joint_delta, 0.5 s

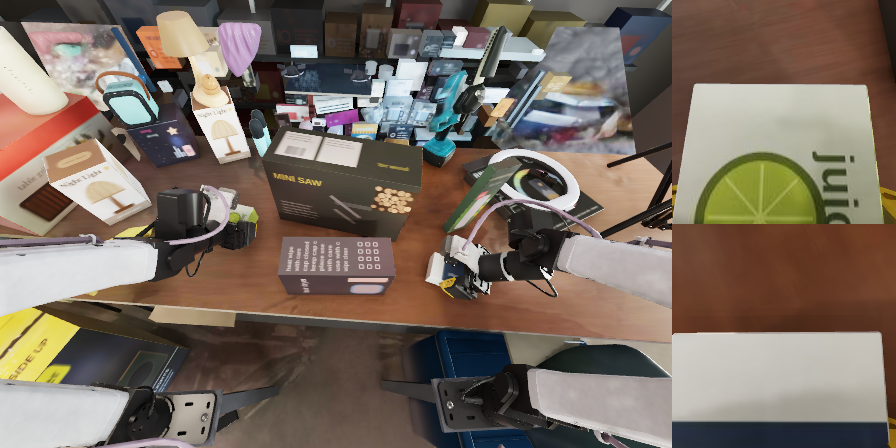R joints -17 87 37 -34 -34 -81, 254 -289 30, 26 51 -82, 91 -41 3, 60. L joints -10 95 38 14 5 4, 393 231 50, 70 -20 -69, -27 -96 0, 67. Camera 52 -4 562, 55 -4 -84, -4 -100 2

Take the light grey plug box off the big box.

R492525497505499492498 L502513479512503507498
